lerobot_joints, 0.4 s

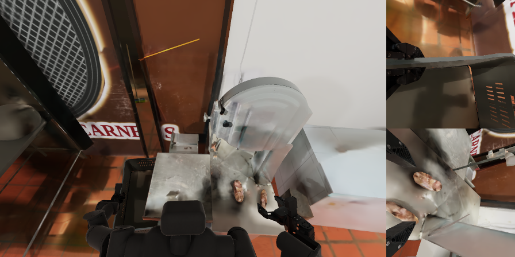R joints 32 -23 -78 -154 -18 74 80, 265 -428 670, 74 34 -58, 39 -92 -3, 108. L joints 155 131 119 -43 66 6 3, 424 576 184, 56 21 -80, 8 -98 -21, 16. Camera -72 -46 1602, 67 3 -74, 4 -100 0
{"right_j1.pos": 31.8, "right_j2.pos": -22.6, "right_j3.pos": -77.9, "right_j4.pos": -153.8, "right_j5.pos": -18.2, "right_j6.pos": 74.1, "right_j7.pos": 80.0, "right_grip.pos": 100, "left_j1.pos": 154.6, "left_j2.pos": 130.9, "left_j3.pos": 118.8, "left_j4.pos": -43.0, "left_j5.pos": 66.4, "left_j6.pos": 6.0, "left_j7.pos": 2.5, "left_grip.pos": 15}

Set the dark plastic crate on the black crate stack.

{"right_j1.pos": 31.8, "right_j2.pos": -22.6, "right_j3.pos": -77.9, "right_j4.pos": -153.8, "right_j5.pos": -18.2, "right_j6.pos": 74.1, "right_j7.pos": 80.0, "right_grip.pos": 100, "left_j1.pos": 153.5, "left_j2.pos": 133.3, "left_j3.pos": 118.5, "left_j4.pos": -38.0, "left_j5.pos": 65.3, "left_j6.pos": 4.9, "left_j7.pos": 0.4, "left_grip.pos": 0}
